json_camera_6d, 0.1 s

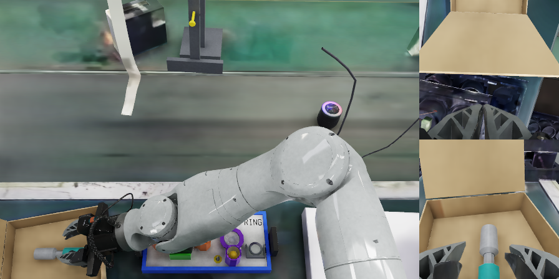R -304 227 796, -90 26 34, -1 -81 59, 42. L -565 147 608, -2 58 81, 20 80 -57, 0. Camera 855, 1 -58 -81
{"right": {"position": [-0.304, 0.227, 0.796], "rotation": [-0.427, -0.527, -0.735, -0.010, -0.810, 0.586], "gripper": 0.042}, "left": {"position": [-0.565, 0.147, 0.608], "rotation": [0.980, -0.152, 0.132, 0.200, 0.799, -0.567], "gripper": 0.000}}

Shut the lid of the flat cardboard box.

{"right": {"position": [-0.283, 0.208, 0.773], "rotation": [-0.427, -0.525, -0.736, -0.009, -0.812, 0.584], "gripper": 0.042}, "left": {"position": [-0.565, 0.147, 0.608], "rotation": [0.980, -0.152, 0.132, 0.200, 0.799, -0.567], "gripper": 0.000}}
